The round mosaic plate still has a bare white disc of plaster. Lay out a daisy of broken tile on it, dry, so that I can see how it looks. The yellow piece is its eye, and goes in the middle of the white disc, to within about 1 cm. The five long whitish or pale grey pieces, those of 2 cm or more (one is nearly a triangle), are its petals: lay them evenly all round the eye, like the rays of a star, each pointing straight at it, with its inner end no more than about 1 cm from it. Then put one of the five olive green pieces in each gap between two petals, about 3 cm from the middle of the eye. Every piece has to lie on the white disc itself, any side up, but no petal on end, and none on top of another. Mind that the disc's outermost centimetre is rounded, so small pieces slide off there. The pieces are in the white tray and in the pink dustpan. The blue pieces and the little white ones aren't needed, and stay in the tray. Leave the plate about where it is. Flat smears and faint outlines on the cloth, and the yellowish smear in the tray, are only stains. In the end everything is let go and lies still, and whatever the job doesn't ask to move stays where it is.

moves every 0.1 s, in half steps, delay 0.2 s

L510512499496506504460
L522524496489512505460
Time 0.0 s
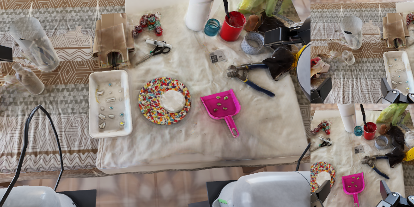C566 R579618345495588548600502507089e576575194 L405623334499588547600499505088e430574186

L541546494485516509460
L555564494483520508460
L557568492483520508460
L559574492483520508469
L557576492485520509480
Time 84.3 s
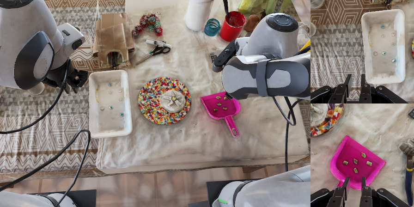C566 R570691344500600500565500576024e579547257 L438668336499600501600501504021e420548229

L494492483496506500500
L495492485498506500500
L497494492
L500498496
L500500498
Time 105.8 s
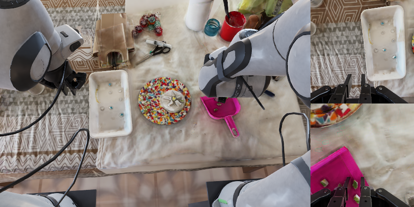C566 R565714354500600500523500597021e566554289 L438667334500600500600500501021e419549227

hold
R500500500500498500479
R500500500500498500479
R500500500500498500483
R500500500500498500493
R500500500500500500493
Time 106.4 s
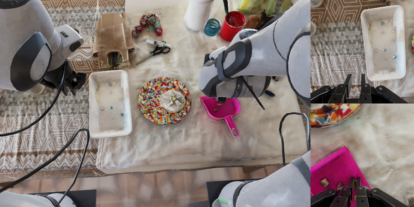C566 R565714354500600500523500597008e566554289 L438667334500600500600500501021e419549227

R500500500500500500493
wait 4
R501488494
R499474488498500502493
R499466488
R501462488
R503448492496502500493
R501436492496504500493
R475434493496518498493
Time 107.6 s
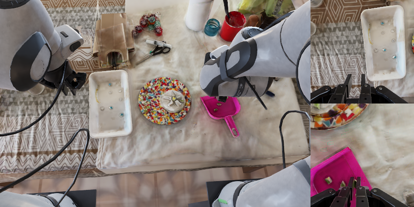C566 R564711353499600500522500598008e568552285 L438667334500600500600500501021e419549227

R446436494498528498493
R440450494498530498493
R420470494498530498493
R412488495496532498493
R404498496496534496493
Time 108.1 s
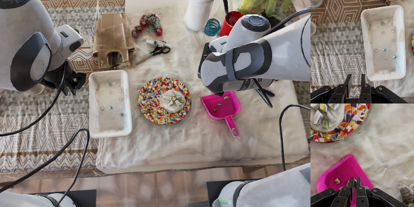C566 R558700353498600501531500595008e570549275 L438667334500600500600500501021e419549227

R426502500494528495493
R423502506496528496493
R418504512496530496493
R406508513494534495493
R422512512494526495493
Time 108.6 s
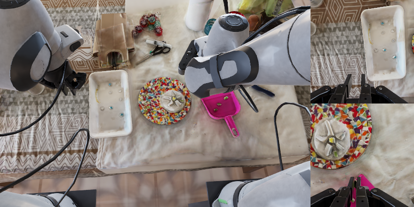C566 R544698352498600501546500589008e568548273 L438667334500600500600500501021e419549227

R418514512494528495493
R414516513494532495493
R408516513494534495493
R424516512494526495493
R431518511494530495493
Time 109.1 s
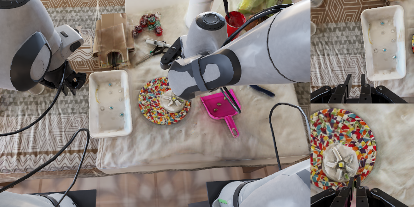C566 R529697353498600502560500580008e565549275 L438667334500600500600500501021e419549227

R441520510494534495493
R449520511494532495493
R459522508494524495493
R471524507494518495493
R481532506494512495493
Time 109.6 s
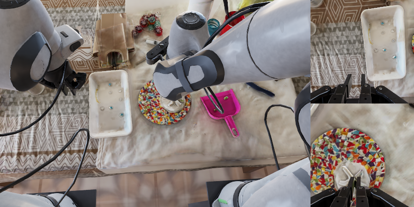C566 R519698354498600502572500569008e561550278 L438667334500600500600500501021e419549227

R485536507494508495493
R487536507494506495493
R485538509496506496493
R485538511498506496493
R485534511498506498493
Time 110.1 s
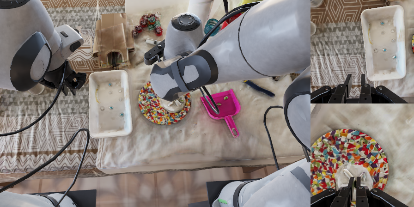C566 R518700353499600501575501566008e559551280 L438667334500600500600500501021e419549227

R483528512500506498493
R483524512
R483520512
R483518512
R483518512
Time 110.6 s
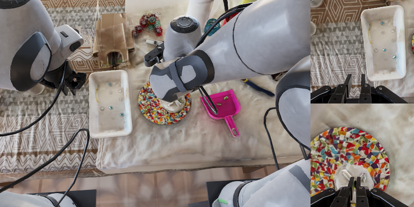C566 R518703353499600500575501566008e558552282 L438667334500600500600500501021e419549227

R485516511
R489518509
R497518506
R504512504
R506506503
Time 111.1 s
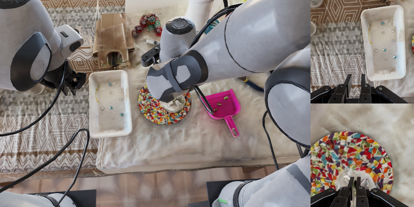C566 R515705354500600500577500564008e556554285 L438667334500600500600500501021e419549227

R506498503
R506494503
R506494501
R506494501
R506494499
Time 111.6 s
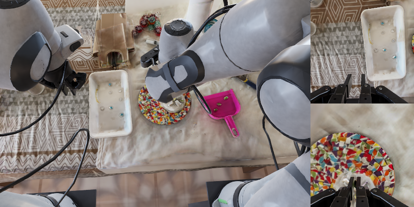C566 R515707354500600500577500564008e554555287 L438667334500600500600500501021e419549227

R506494499
R504494498
R504494498
R502494496
R502494496
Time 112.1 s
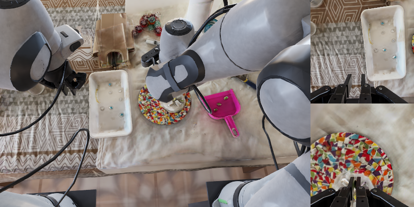C566 R516707355500600500577500564008e554555286 L438667334500600500600500501021e419549227

R502496496
R502496496
R503498494
R503500494
R503500494
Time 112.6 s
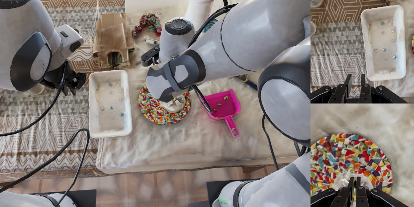C566 R516706355500600500577500564008e555555286 L438667334500600500600500501021e419549227

R503500494
hold
hold
hold
hold
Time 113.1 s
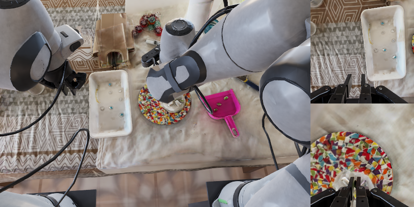C566 R516706354500600500577500564008e555554286 L438667334500600500600500501021e419549227

hold
R500500500498500500514
R500500500498500500513
R500500500498500500512
hold
hold
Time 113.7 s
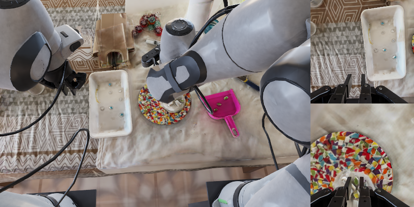C566 R516706354500600500577500564020e555554286 L438667334500600500600500501021e419549227

hold
hold
hold
R498500504
R498500504
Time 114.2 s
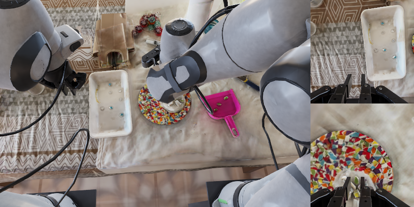C566 R516706354500600500577500564021e555554286 L438667334500600500600500501021e419549227

R498500504
R502488496
R507476489498500498500
R507468489
R507464491
R527466491502496500500
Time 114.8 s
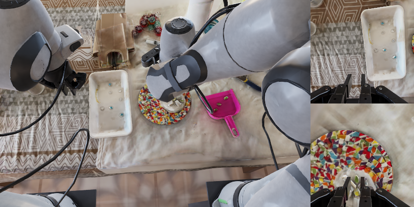C566 R516705354501600499577500564021e556554285 L438667334500600500600500501021e419549227

R549472489502492500500
R578482484502490500506
R601490480502488500506
R611494475502488500500
R587496479502488500500
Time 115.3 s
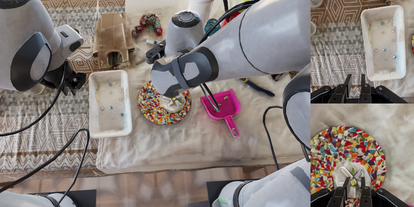C566 R522700353500600498575501566025e560551280 L438667334500600500600500501021e419549227

R585498479504488500500
R584498480504486500500
R595500480506486501500
R580500484506488501500
R582500484508488501495
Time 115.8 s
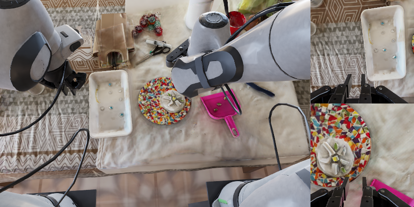C566 R538699350501600496571502570027e566549276 L438667334500600500600500501021e419549227

R584500486508488501495
R594502485508486501500
R578502488508488501500
R575520490510488501500
R567532491510486503500
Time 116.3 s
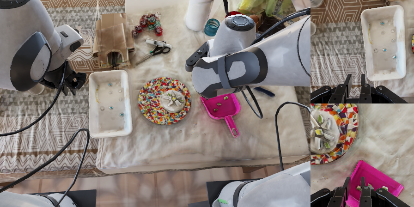C566 R553699347501600496567503574022e570548272 L438667334500600500600500501021e419549227

R565542491508486501500
R547536493508490501500
R532542497506492501500
R522546502506492501500
R516540504506494501500
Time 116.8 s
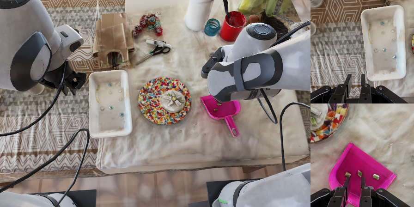C566 R565702345500600497562502578022e573548272 L438667334500600500600500501021e419549227

R514544505506496499500
R512542505506498499500
R507536507
R506534505
R503534506
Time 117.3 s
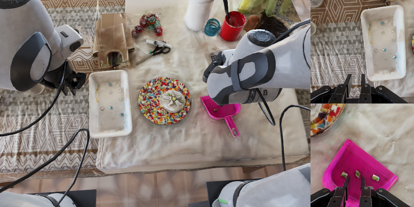C566 R566707345500600498560502580022e571549277 L438667334500600500600500501021e419549227

R501530506
R503526508
R503520508
R503516508
R503512510
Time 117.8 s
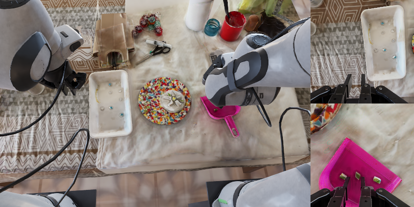C566 R566711344500600497560502580022e570550281 L438667334500600500600500501021e419549227

R503512510506498499500
R503512508
R504514504
R502514500
R502512500
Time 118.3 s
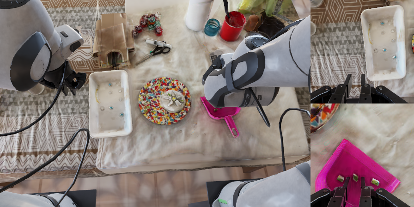C566 R567712345500600499560500580022e569551282 L438667334500600500600500501021e419549227

R502510500
R502506500
hold
hold
R502496504
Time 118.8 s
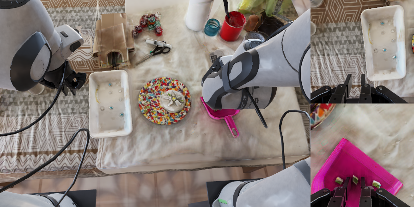C566 R567714345501600500560500580022e568552285 L438667334500600500600500501021e419549227

R500496504
R500496504
R500496504
R500496502
R500496502
hold
